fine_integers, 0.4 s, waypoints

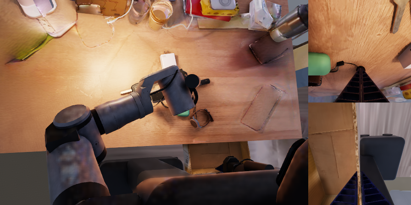R -10 -254 -75, 3 0 -100, -100 0 -3, 10. L 318 -102 19, 19 -40 -90, 96 26 9, 3. Camera 157 211 862, 12 -22 -97, -4 -98 22
-978,-25404,-7528,-22077,22071,-259,970,31835,-10191,1866,16706,21455,-2816,328

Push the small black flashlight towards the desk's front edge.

-987,-25406,-7529,-22078,22077,-251,0,31462,-10715,4557,16695,21091,-2969,244
